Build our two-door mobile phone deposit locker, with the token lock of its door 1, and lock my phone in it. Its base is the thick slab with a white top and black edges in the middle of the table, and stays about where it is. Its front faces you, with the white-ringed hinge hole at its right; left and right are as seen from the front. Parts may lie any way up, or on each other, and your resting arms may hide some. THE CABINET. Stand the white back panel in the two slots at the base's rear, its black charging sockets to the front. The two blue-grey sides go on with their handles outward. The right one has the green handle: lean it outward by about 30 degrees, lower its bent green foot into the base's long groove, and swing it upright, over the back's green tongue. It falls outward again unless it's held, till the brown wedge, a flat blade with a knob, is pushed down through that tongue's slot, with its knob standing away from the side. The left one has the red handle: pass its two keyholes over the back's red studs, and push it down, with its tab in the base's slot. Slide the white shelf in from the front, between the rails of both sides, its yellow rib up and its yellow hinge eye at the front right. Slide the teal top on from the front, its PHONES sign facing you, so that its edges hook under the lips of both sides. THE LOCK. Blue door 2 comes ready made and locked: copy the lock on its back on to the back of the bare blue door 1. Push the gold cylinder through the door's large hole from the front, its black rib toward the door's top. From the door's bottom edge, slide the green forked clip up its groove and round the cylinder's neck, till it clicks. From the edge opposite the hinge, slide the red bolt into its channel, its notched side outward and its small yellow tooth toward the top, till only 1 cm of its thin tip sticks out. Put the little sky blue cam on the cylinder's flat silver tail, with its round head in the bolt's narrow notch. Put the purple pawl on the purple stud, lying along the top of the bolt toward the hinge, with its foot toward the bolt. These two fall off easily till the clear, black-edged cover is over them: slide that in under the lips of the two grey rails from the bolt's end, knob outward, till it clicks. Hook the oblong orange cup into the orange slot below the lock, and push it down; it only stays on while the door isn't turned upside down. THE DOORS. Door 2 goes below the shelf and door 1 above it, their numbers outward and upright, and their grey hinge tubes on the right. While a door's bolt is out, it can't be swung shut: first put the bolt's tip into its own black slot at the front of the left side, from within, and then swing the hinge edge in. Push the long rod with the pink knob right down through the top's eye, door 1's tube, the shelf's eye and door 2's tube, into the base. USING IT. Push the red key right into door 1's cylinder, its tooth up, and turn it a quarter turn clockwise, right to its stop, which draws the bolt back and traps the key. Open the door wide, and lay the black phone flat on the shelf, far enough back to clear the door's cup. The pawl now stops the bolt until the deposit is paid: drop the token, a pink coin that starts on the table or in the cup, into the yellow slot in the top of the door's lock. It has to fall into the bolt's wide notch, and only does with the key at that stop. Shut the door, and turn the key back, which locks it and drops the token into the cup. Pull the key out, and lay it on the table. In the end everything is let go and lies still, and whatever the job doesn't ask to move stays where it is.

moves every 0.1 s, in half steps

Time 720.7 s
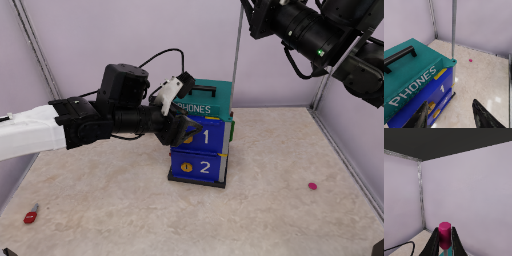C541 R523524373446474580583499556015 L499591364576542549554501416060

R502514499
R502510499
R504504498
R505498497
R504496498
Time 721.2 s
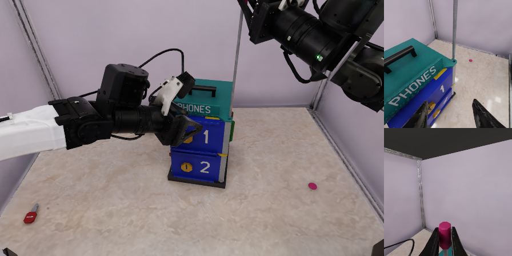C541 R523526372446474580583499556015 L499591364576542549554501416060

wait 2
R496504502
R498504501
R498504501
R496504502
R498504501
R498508501
R497512499
R497516499
